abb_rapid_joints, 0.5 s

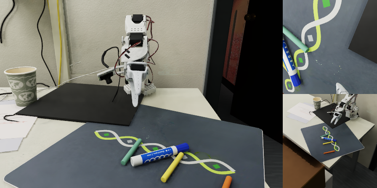R joints -10 -26 49 33 10, 219 38 69, 56 11 -82, -78 -25 -57, 64. Camera 679 135 265, -92 -17 -36, -18 98 1
MoveAbsJ [-9.7,-26.3,49.5,32.8,10.0], vmax, fine, tool0;
g_MoveTo 64.2;

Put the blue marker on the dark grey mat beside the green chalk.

MoveAbsJ [-14.3,3.4,15.4,40.5,13.6], vmax, fine, tool0;
g_MoveTo 36.7;
